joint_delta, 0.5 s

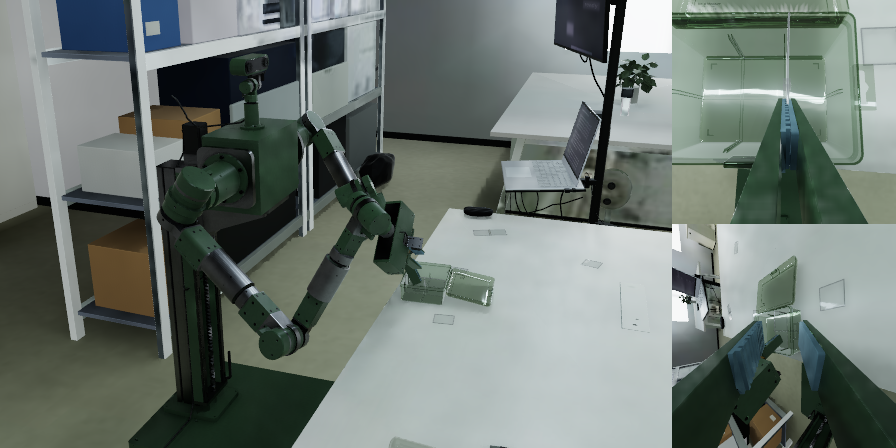R joints 146 -75 -97 -99 65 110 51, 583 -171 164, 33 66 -67, 1 -71 -70, 32. L joints -132 -113 160 -91 -6 119 -77, 555 -34 47, 47 3 -88, 5 -100 0, 1. Torso joints 571. Base. Camera 893 -1713 822, -30 89 -34, 95 32 0

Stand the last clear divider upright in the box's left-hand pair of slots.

R500500500500500500500499 L499498496501496507502522 B500500500
